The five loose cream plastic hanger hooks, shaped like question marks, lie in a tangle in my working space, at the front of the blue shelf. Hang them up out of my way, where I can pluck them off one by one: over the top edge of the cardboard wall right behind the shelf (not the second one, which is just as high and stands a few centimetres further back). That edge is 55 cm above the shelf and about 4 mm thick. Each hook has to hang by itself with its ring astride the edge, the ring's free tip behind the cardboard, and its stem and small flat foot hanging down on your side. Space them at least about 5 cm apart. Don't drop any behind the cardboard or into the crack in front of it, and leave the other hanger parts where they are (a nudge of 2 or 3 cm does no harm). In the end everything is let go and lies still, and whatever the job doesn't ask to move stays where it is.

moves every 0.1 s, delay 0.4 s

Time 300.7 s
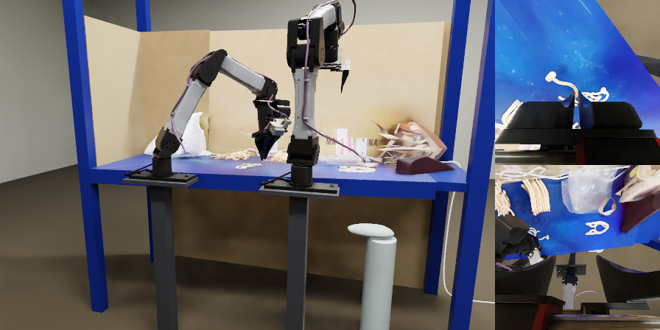C511 R571501569514589543596500470087 L516564573508594468410493456006

L513496500501503494495
L512498499500502495495
L508500498499502497495
L506501498499502497495
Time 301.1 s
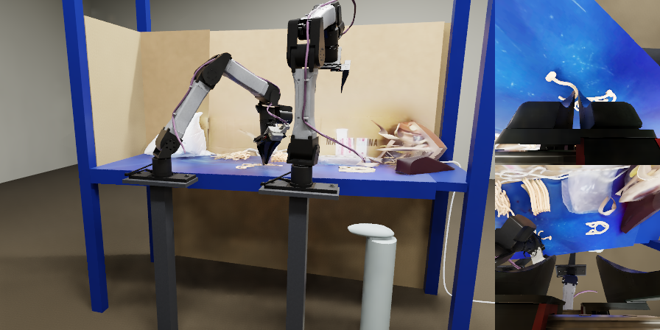C511 R571501569514589543596500470087 L517568573505594466406493465006

L506500498499501497495
L505498498499501497495
L503498496
L503498496
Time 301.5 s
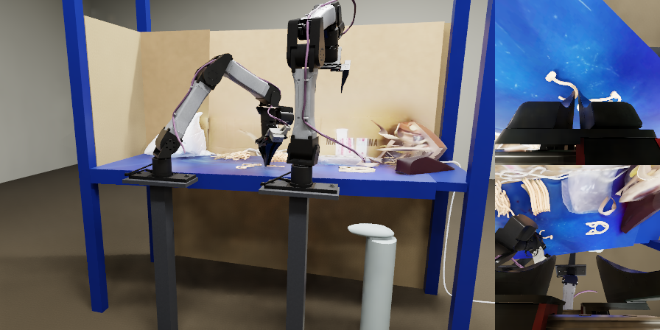C511 R571501569514589543596500470087 L519569573507594467406495466006

L503498496
L503498496
L503498496
L502498496
L501498497
L501498499
L500498499
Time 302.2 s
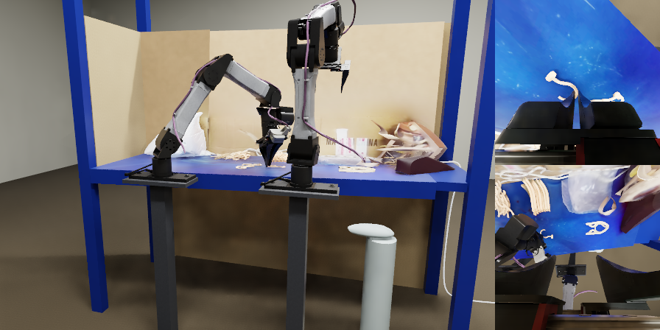C511 R571501569514589543596500470087 L520569574508594467406497466006

hold
hold
hold
hold
